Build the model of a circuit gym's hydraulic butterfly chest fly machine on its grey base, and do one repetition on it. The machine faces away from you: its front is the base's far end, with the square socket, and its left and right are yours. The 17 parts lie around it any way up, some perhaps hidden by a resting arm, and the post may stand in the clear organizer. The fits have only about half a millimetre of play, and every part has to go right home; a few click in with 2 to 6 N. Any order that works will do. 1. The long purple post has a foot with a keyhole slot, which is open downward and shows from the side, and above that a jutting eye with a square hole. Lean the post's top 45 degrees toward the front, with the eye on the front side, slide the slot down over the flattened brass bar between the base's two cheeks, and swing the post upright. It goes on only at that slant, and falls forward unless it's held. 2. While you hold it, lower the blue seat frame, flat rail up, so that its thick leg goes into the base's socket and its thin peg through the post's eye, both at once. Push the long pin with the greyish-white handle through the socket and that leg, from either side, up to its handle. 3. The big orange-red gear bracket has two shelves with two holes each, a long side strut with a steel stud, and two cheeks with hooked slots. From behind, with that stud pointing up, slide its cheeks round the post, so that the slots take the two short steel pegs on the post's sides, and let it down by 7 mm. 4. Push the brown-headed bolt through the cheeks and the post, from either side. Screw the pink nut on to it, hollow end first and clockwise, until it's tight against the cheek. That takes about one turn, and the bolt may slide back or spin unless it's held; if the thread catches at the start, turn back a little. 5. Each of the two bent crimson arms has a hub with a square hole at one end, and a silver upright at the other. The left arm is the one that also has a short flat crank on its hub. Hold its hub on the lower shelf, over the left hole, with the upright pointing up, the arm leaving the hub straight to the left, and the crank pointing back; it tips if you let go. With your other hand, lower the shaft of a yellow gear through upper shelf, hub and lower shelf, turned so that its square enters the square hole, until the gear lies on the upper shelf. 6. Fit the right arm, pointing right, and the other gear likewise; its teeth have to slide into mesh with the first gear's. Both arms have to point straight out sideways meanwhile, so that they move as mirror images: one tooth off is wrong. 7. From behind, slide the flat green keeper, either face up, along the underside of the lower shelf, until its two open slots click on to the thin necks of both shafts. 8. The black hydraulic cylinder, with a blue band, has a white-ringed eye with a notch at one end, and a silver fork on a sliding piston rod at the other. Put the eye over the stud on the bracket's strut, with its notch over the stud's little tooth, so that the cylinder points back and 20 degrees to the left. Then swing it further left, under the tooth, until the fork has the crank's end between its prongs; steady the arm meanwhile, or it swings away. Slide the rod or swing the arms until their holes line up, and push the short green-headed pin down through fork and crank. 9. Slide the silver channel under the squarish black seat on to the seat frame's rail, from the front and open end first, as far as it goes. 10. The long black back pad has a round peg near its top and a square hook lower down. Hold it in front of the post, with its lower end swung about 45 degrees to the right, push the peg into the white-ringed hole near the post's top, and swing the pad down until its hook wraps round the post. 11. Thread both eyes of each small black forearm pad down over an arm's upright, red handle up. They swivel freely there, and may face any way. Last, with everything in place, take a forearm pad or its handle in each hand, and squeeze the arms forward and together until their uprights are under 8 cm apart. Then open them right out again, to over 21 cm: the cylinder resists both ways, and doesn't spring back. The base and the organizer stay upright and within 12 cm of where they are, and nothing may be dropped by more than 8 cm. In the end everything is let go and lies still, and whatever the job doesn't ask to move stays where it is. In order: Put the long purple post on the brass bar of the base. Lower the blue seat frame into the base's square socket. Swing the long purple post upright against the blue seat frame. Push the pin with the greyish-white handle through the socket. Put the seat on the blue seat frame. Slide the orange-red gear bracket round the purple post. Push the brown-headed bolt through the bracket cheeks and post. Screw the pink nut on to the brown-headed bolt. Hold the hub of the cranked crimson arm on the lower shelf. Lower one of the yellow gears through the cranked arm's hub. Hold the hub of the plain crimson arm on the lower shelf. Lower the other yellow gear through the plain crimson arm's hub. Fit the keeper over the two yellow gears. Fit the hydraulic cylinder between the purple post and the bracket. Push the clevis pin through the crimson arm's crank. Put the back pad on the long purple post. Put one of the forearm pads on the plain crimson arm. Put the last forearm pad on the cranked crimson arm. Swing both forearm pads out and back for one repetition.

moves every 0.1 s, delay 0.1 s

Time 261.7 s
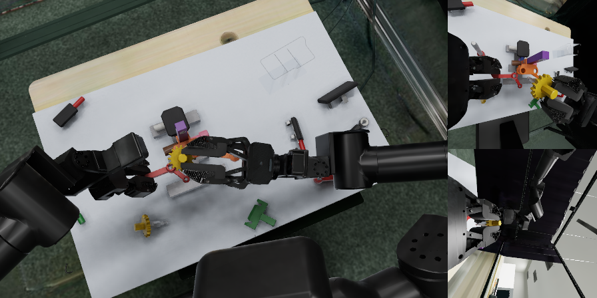C573 R477700307402482504507483598016e618685300 L458733305544588520540500409012e394662222

R492506505490513495490
R492506504490513495490
R492506503490514494490
R493506502491513494490
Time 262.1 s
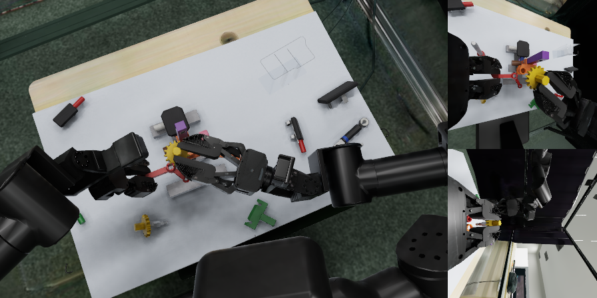C573 R474704311404493528528497596016e618686300 L458733305544588520540500409012e394662222

R495501499495506497490
R498500502
R501502507
R501502508
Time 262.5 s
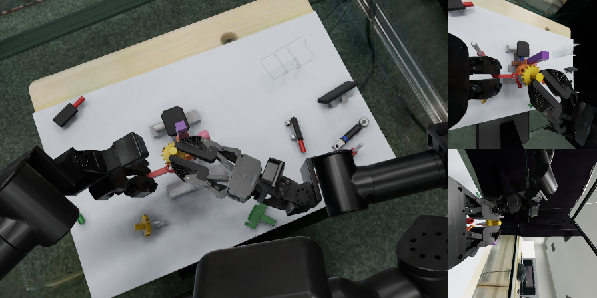C573 R473705312407499536535502593016e616688300 L458733305544588520540500409012e394662222

R501502507
R501502507
R501502507
R501502506
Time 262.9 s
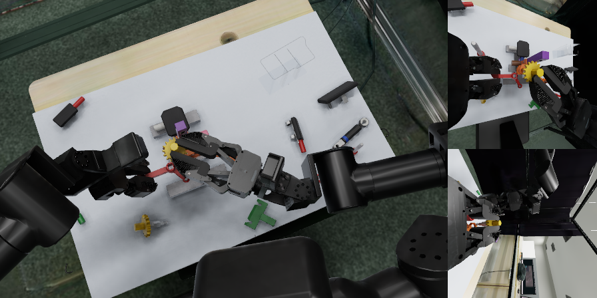C573 R473706314407499536535502593016e616688300 L458733305544588520540500409012e394662222

R501501504
R501500504
R500500503
hold
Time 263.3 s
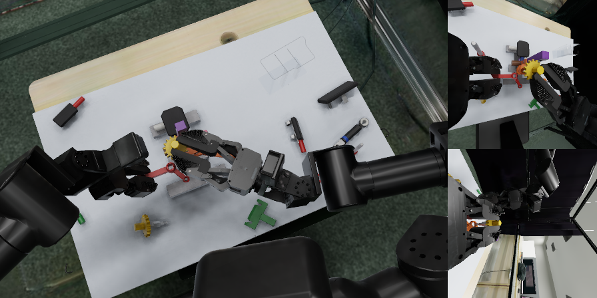C573 R473707315407499536536502593016e616688300 L458733305544588520540500409012e394662222

hold
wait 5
R500500501498500501490 L502500503
R500500503496500501490 L504500505499499499490
R501502502 L506500509
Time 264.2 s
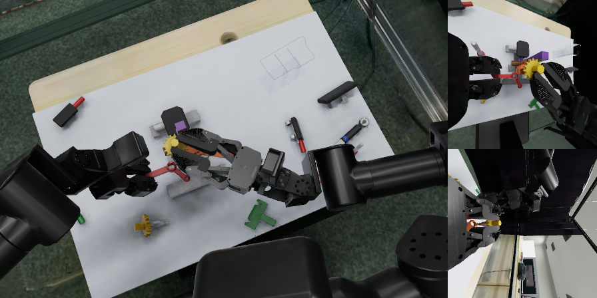C573 R473707316407499536536504593016e616688300 L459733305544588519541500409012e394662223

R501503501 L507501511
R501506500 L508501511
R500508500 L507501510
R500506499 L504501506
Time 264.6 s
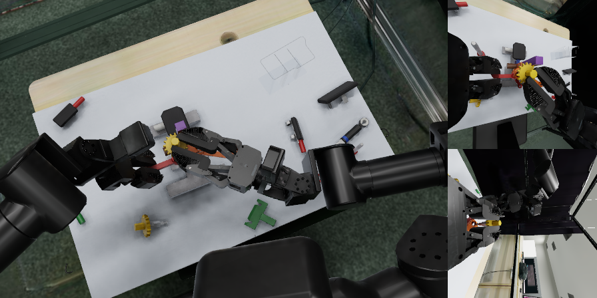C573 R473708317407499536536505593016e616688300 L462733310544588519541499409012e396662228

R500506499 L501502502
R500507499 L500503500
R501509499 L500502500
R501509499
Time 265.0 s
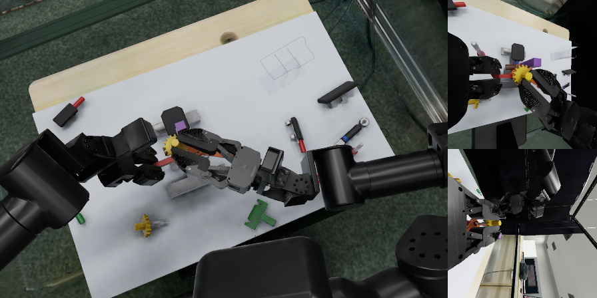C573 R473710317407499536536505593016e615689300 L462733311544588519541499409012e396663229

R500507499
R500507499
R500507499
R500507499
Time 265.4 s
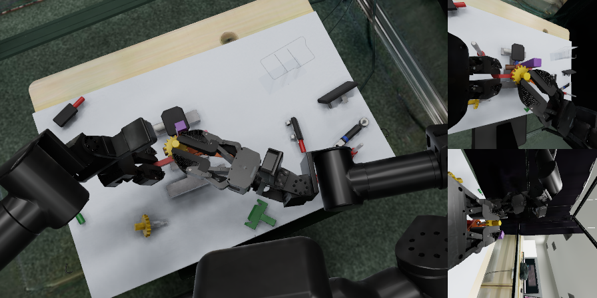C573 R473712317407499536536505593016e615690300 L462733311544588519541499409012e396663229

R501505499
R501503499
R501503499
R501503499
R501502500
R500502500
R500502500
R501502500
R501502500
R501502500
R501502500
R501502500
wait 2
